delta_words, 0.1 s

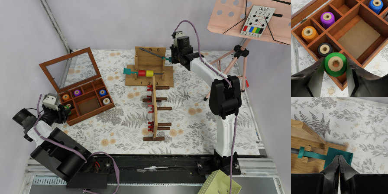R 168 764 704, -18 58 80, 98 0 22, 0. L -397 783 378, 24 40 88, 96 4 -28, 37. Camera 896, 1 87 50, 100 -1 0

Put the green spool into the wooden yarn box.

R right 2 down 8 near 6 tipnear 2 L right 12 down 2 near 4 tipaway 1 cw 2 tipright 2 close 17
